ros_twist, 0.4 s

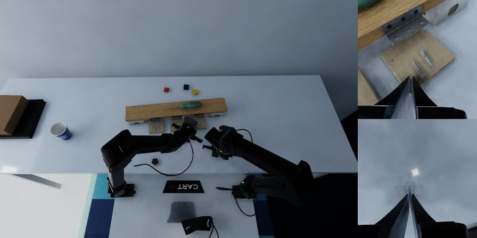R 160 -178 33, 16 -5 -99, -27 -96 1, 4. L 309 -53 21, 68 -44 -59, -55 -83 -2, 3. Camera -145 6 933, 49 1 -87, 1 -100 -1

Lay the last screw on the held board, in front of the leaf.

right_twist: {linear: {x: 0.002, y: -0.001, z: 0.002}, angular: {x: 0.01, y: 0.00, z: 0.01}}
right_gripper: {position: 0.002}
left_twist: {linear: {x: 0.000, y: 0.000, z: 0.000}, angular: {x: 0.00, y: 0.00, z: 0.00}}
left_gripper: {position: 0.002}
